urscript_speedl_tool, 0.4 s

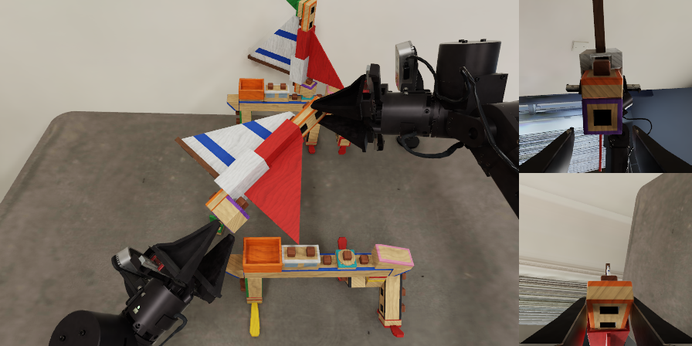R 94 325 390, -90 27 34, 34 93 15, 31. L -46 400 229, 65 -35 67, -34 -93 -15, 46. Camera 716, 1 76 65, 100 -1 0

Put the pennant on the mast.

speedl(in_tool([-0.001, -0.001, -0.001, 0.00, -0.01, -0.01]), a=5) # right
rq_move(255) # right
speedl(in_tool([-0.038, -0.109, -0.053, 0.32, -0.11, -0.19]), a=5) # left
rq_move(200) # left
